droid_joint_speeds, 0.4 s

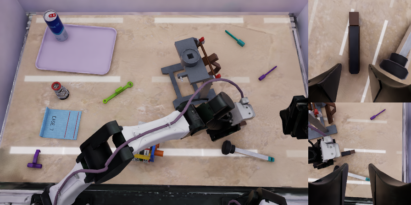R joints -20 49 70 -58 -20 -15, 227 -336 287, 82 5 -57, 7 -100 1, 36. L joints -62 134 105 -19 10 8, 262 -218 38, 18 -66 -73, -96 -29 3, 46. Camera 1 -10 907, 37 3 -93, 2 -100 -2

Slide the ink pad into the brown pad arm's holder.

[-0.01, 0.01, 0.00, 0.00, 0.01, -0.01, 0.59, 0.00, 0.01, 0.01, 0.00, 0.00, 0.00, 0.46]
